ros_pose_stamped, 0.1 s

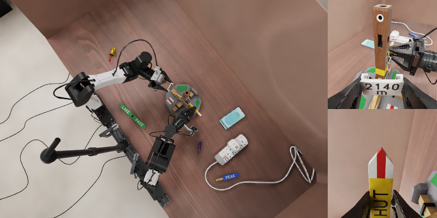R 419 -72 130, 99 12 0, 0 -1 -100, 22. L 370 92 213, 42 -87 -26, -90 -43 0, 45. Camera 181 -132 1406, 8 12 -99, 81 -58 0
right_pose: {position: {x: 0.4190, y: -0.0715, z: 0.1302}, orientation: {x: -0.533, y: 0.466, z: -0.470, w: 0.528}}
right_gripper: {position: 0.0216}
left_pose: {position: {x: 0.3703, y: 0.0922, z: 0.2135}, orientation: {x: 0.673, y: -0.423, z: 0.513, w: 0.324}}
left_gripper: {position: 0.0455}

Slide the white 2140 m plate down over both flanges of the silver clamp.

right_pose: {position: {x: 0.4185, y: -0.0706, z: 0.1290}, orientation: {x: -0.529, y: 0.471, z: -0.470, w: 0.526}}
right_gripper: {position: 0.0105}
left_pose: {position: {x: 0.3704, y: 0.0922, z: 0.2136}, orientation: {x: 0.673, y: -0.423, z: 0.513, w: 0.324}}
left_gripper: {position: 0.0350}
